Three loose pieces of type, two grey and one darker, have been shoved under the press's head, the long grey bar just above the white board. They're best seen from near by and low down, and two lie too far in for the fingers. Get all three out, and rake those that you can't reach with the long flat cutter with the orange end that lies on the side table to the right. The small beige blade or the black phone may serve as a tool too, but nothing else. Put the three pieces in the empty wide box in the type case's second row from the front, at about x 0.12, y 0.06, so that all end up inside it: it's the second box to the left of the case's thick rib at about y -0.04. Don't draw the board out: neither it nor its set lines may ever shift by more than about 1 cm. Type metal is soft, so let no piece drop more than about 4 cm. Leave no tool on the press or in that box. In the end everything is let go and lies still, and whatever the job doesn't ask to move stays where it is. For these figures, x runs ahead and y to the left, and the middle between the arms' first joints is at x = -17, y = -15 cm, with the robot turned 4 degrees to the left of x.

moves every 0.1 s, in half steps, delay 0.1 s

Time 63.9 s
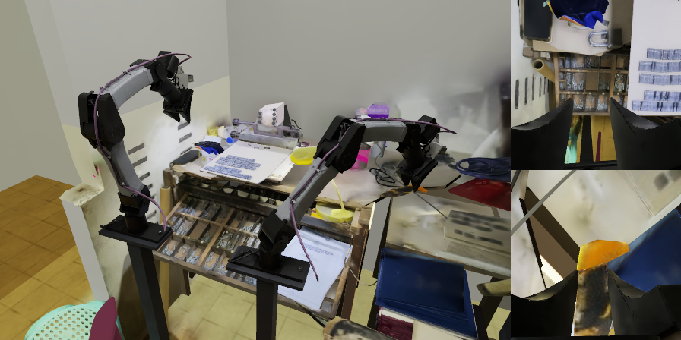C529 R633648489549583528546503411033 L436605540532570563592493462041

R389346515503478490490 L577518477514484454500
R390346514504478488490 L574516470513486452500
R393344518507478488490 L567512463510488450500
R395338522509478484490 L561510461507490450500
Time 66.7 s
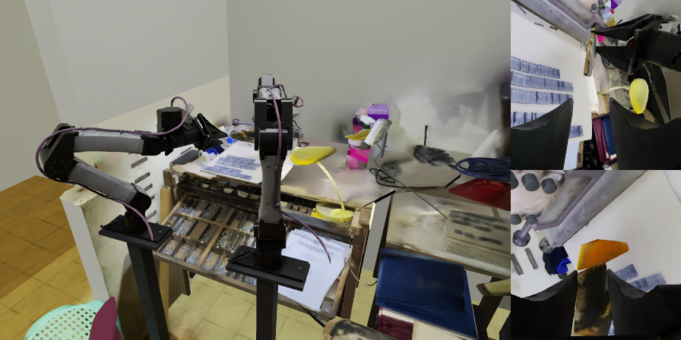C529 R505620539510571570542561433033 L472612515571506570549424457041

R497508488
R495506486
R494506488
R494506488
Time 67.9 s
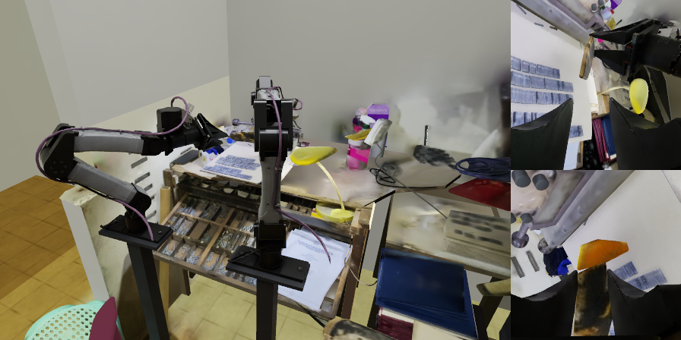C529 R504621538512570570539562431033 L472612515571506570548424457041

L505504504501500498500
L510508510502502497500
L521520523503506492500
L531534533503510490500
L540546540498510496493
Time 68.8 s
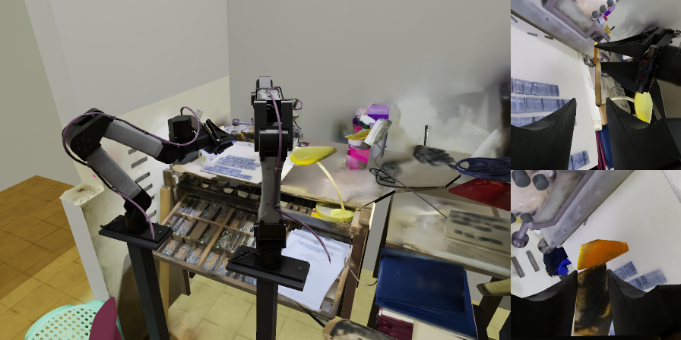C529 R504621538512570570539562431033 L480618524573499569542421454032

L527470520504504495500
L516470512504504495500
L513472510504504495500
L511474508502504497476
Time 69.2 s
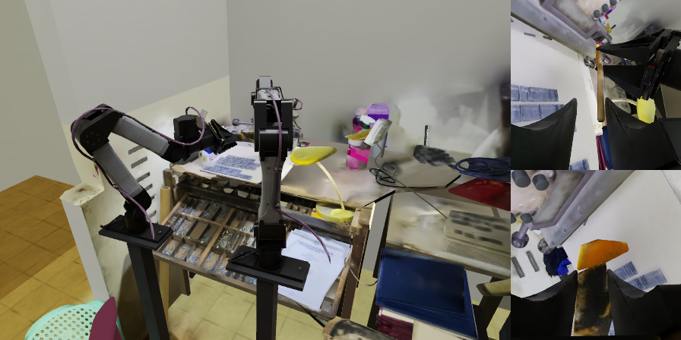C529 R504621538512570570539562431033 L483618526573499568542421455032

L511476508502504497476
L511478508504504498488
L506488512
L506488512
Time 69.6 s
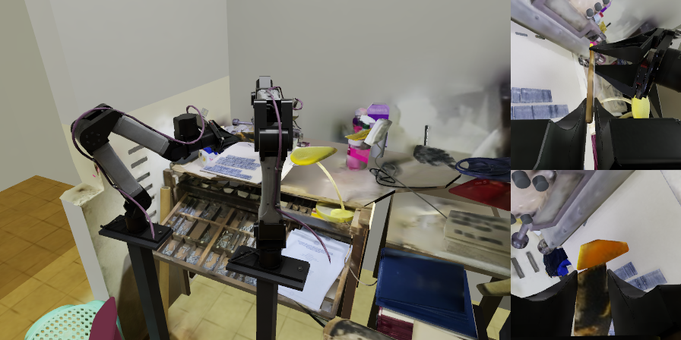C529 R505621538513570570539561431033 L484617525575498566539421453007

L503488510
R496502499 L501488508503498500494
R493502500 L501488506503498500494
R494504498 L501488506503498500495
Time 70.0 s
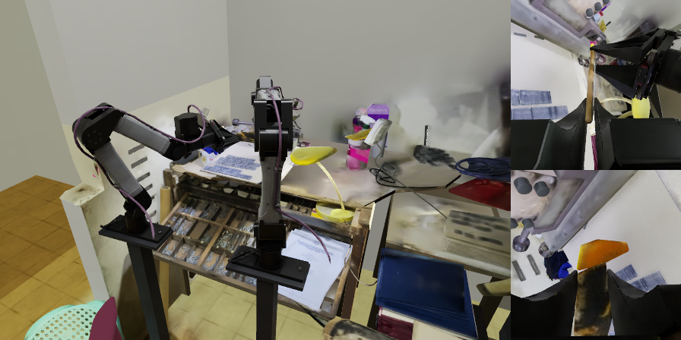C529 R505621538514570570538562431033 L485617526576499565539421453006

R491504498 L499490504
R491504498 L499490504
R492504497 L498492503
R492504497 L498492503
R492504497 L498492503
R492504497 L498492503
R492504497 L498492503
R492504497 L498492503
R492504497 L498492503
R492504497 L498492503
R492504497497496500518 L498494503
R492504497497496500518 L498494503
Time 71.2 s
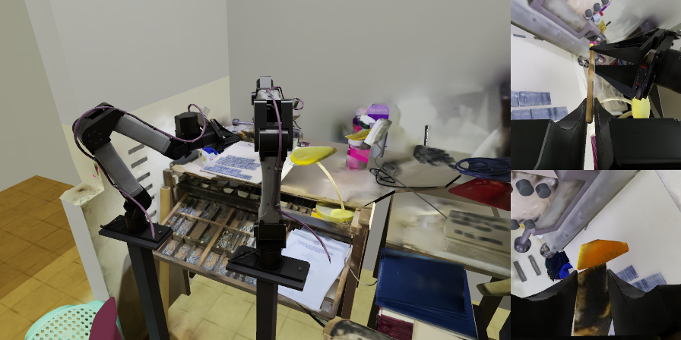C529 R506621539514569570538562431033 L485616526576499565539421453006

R492504497497496500516 L498494503
hold
hold
hold
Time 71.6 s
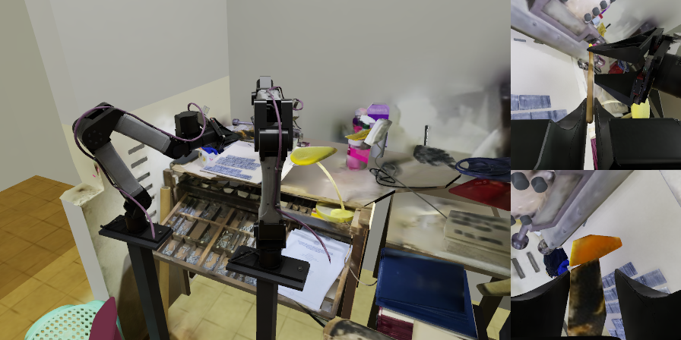C529 R504621538512571570538562431050 L485615527575498566540422452006

hold
R503496500
R504492498
R518470486
R533450475
R541436471
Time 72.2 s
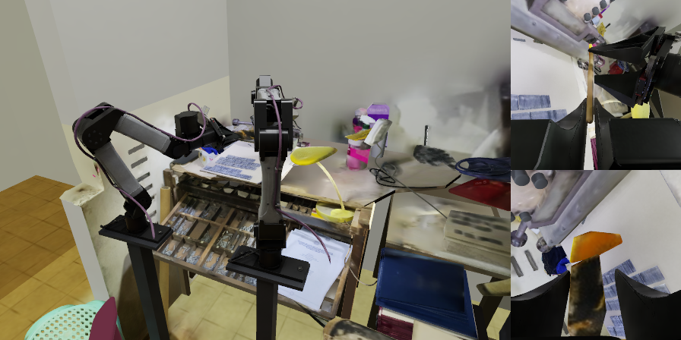C529 R504620537511572568540560430050 L485615527576498566539422452006

R547428470507502500500
R545428479510504500500 L503512500482494494495
R537432487514506501500 L512520494467492488495
R528446493513506500500 L518526493453486483495
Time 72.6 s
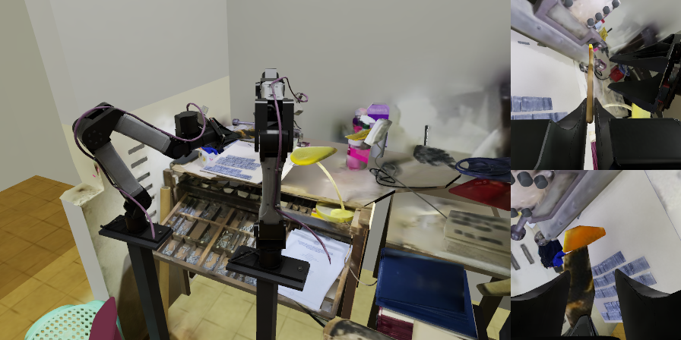C529 R507615532509574566541558430050 L484616528572499569540420456006

R524460495510506500500 L520524493448484479495
R524464498510508500500 L520518497448478476495
R526468499510510500500 L518520499447476474495
R526470499510510500500 L517520497449472472495
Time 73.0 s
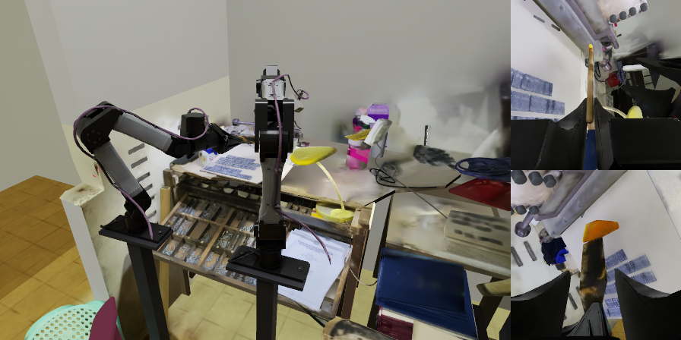C529 R507613532508574567542558431050 L486621527565512575537409482006

R526470499510510500500 L514522498451468472495
R521470498510508500500 L510518497457468473495
R513474500507506500500 L506514499462470474495
R509486502506504499500 L504508501473476480495
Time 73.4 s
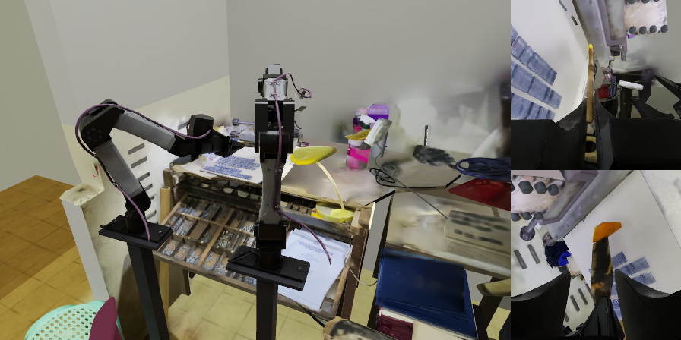C529 R509611531510572569541560431050 L486625526555524580528404509006

R506498502 L507504500480482483495
R504506501 L510504497487490490495
R503508500 L509506494491496496495
R503508500 L509508494494500498495
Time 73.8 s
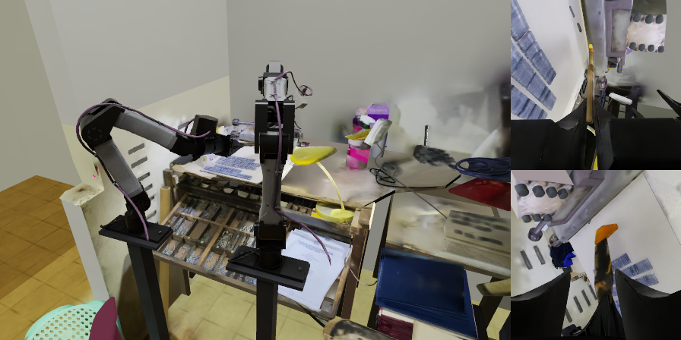C529 R510608532510570570540562432050 L486625527548526584518404520006

R501508498 L512508494
R501508498 L513510492496504502495
R500508500 L510508493496504502495
R500508497 L508504493
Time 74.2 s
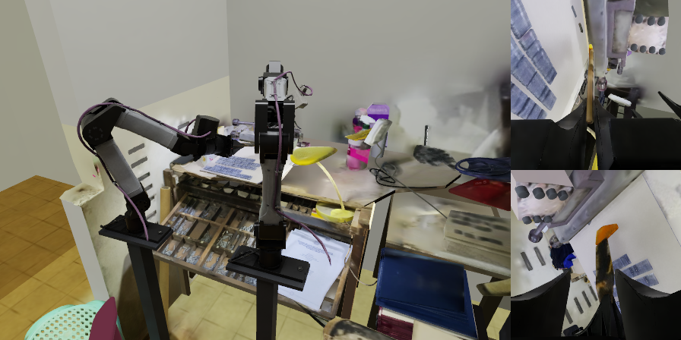C529 R510608532511570570540562432050 L486625527547528584518404522006

R498508499 L505500496
R498508499 L505500496
R498508499
R498506499 L502502497
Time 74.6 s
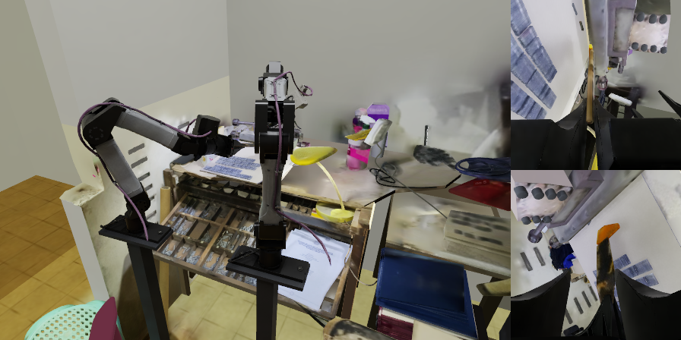C529 R510609532511570570540562432050 L487625527548528583518404522006

hold
hold
hold
hold
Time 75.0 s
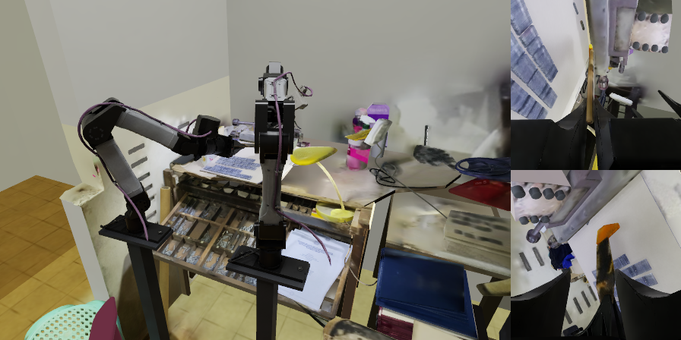C529 R510609532511571570540561432050 L487626526548528583518404522006

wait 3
L505504504
L510510507500502500495
L523522517498504499495
L534528525498506499495
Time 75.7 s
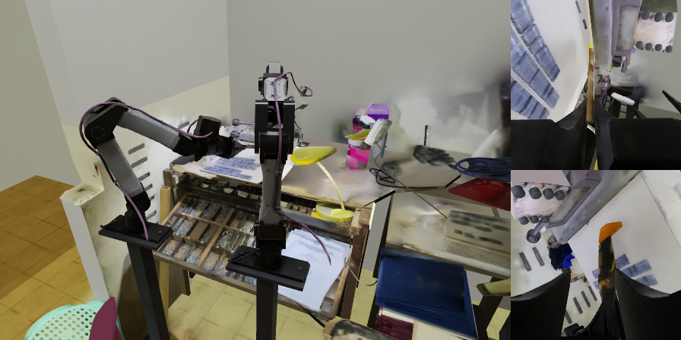C529 R510609532511571570540561432050 L488627527549529582519404523006

L539530534
L536526546501504498495
L531516553505502496495
L527516555507500498495
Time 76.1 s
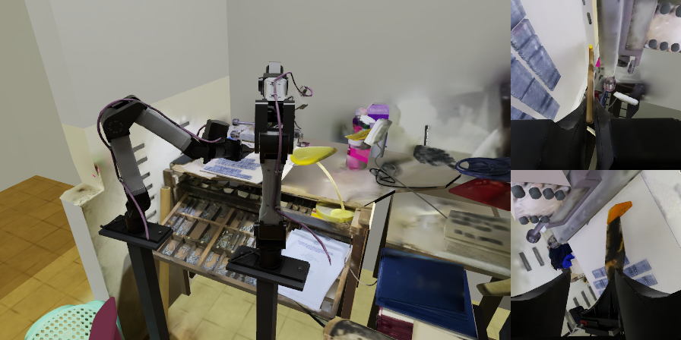C529 R510609532511571570540561432050 L496632531552529580518404523006

L518514546507500500495
L510514540507500500495
L503508530507500500495
L499506524507500500495
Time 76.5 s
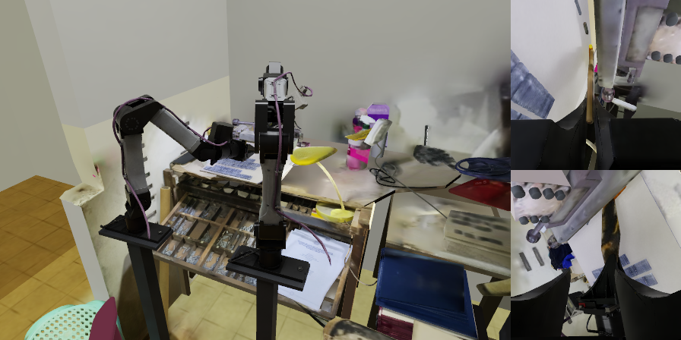C529 R510609532511571570540561432050 L500634538552526581515403521006

L498504516
L495502514
L493500512
L493498512
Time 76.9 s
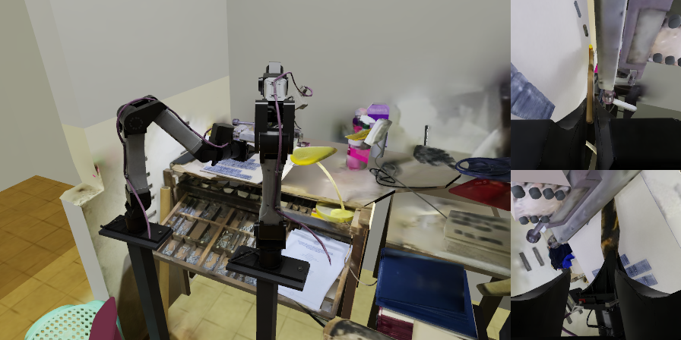C529 R510609532511571570540561432050 L500635539553525581515403520006

L493498512
L493498512
L494500508
L496502505
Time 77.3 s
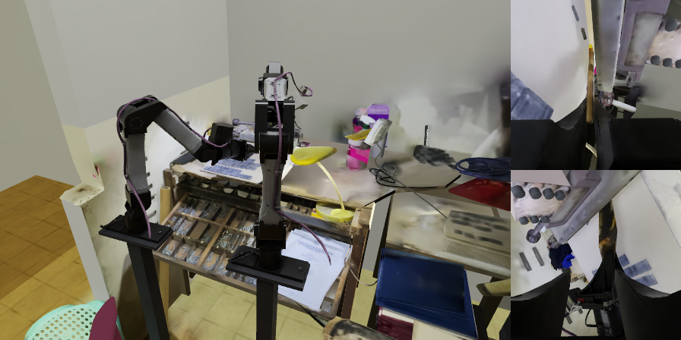C529 R510609532511571570540561432050 L500635540552524582515403519006

hold
hold
hold
hold
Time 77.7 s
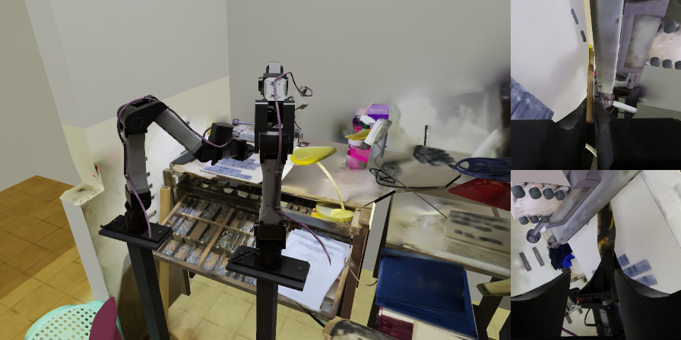C529 R510609532511571570540561432050 L500635541552524582516403518006

hold
L497502500
L496504502497498500495
L486506512498494503495
L479506519499490504495
L470504527499484504495
L467504528502480504495
L472510521500482507495
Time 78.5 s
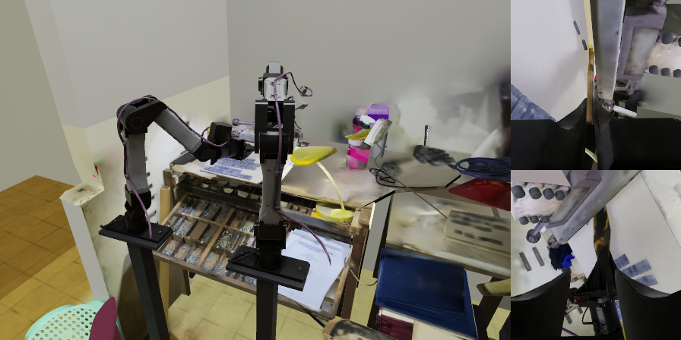C529 R510609532511571570540561432050 L497635543549524584516403519006

L475516514496486509495
L474514501486490512495
L468512489476490515495
L453502473471490519495
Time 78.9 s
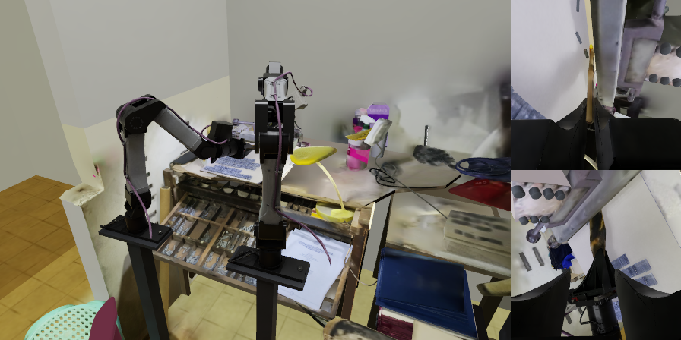C529 R510609532511571570540561432050 L496635544545528584518404522006

L443498460467490521495
L440506450475492517494
L442512444483494513494
L441526439490496510495
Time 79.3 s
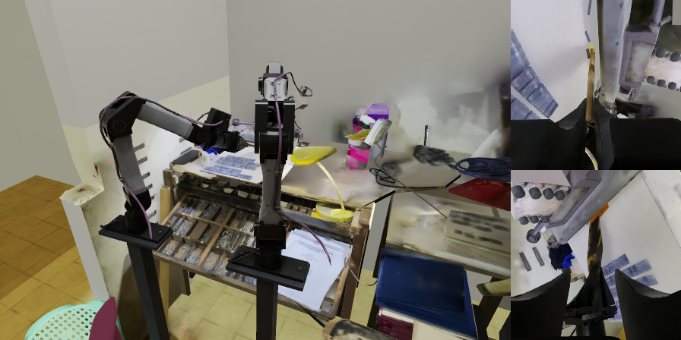C529 R510609532511571570540561432050 L489630540540543581524410536006

L438534432494496511495
L440536433494496511495
L444536438494496511495
L451536452494496511495
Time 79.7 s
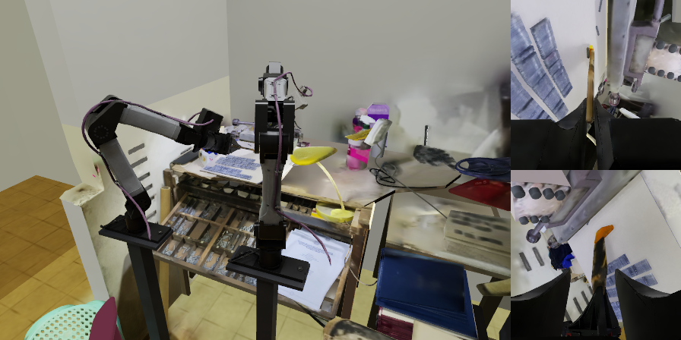C529 R510609532511571570540561432050 L482629531540544580524410537006

L460538463496496509495
L472532477497496508495
L482524484499498504495
L492508491504498498495
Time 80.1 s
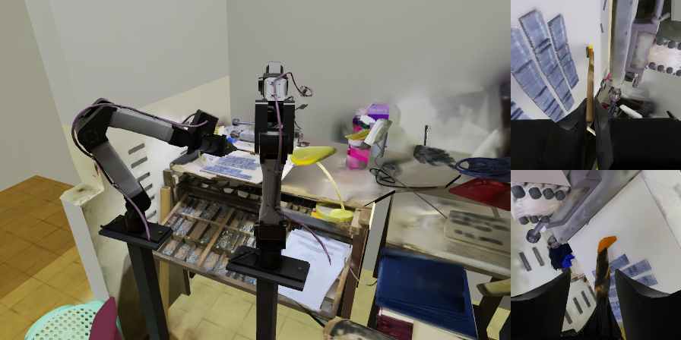C529 R510609532511571570540561432050 L479629527540544581523410537006

L498490496507498490495
L500484497507498490495
L498488496506498492495
L495500494
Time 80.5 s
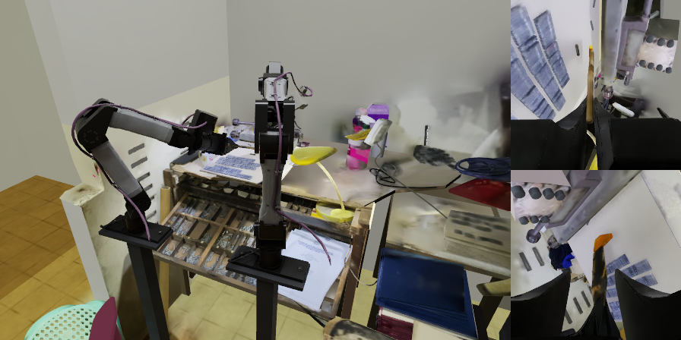C529 R510609532511571570540561432050 L480626528542539582518408534006

L492506491
L490512490
L489512492
L489512492
L490512490
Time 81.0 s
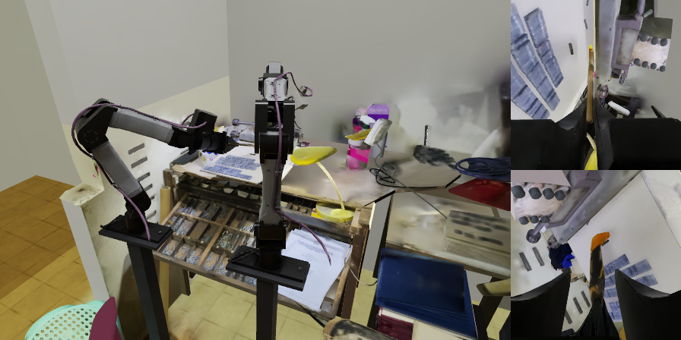C529 R510609532511571570540561432050 L481625528543537582516407533006

L492508491
L492500497
L493498500
L496500499
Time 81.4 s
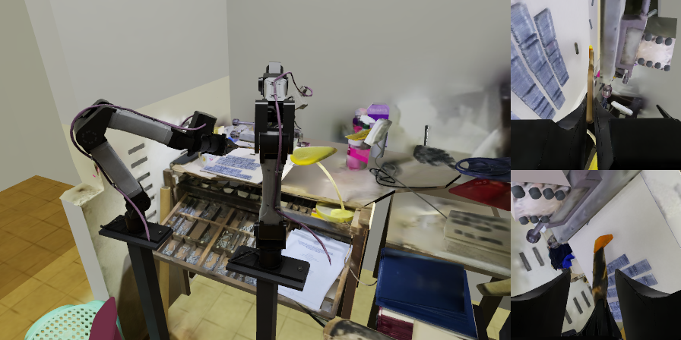C529 R510609532511571570540561432050 L480627527542537582517407533006

hold
hold
hold
hold
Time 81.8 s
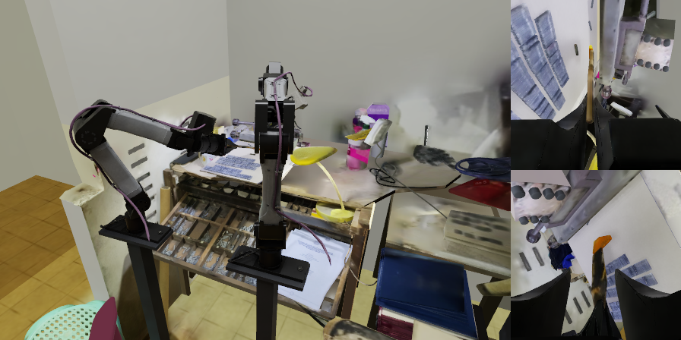C529 R510609532511571570540561432050 L480627527542537583517407533006

L504504505500502500495
L507508510503504500495
L517518525508510499495
L527534535510516503495
L527554540509518512495
L530560537506520515495
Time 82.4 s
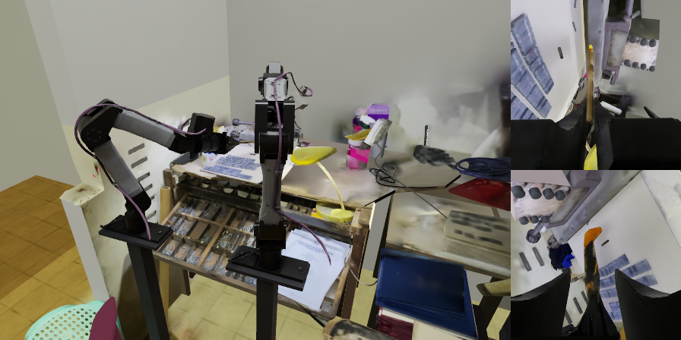C529 R510609532511571570540561432050 L482625532545528585511404526006

L529548534504518511495
L526540532503514510495
L524532528501510508495
L522522531501508506495
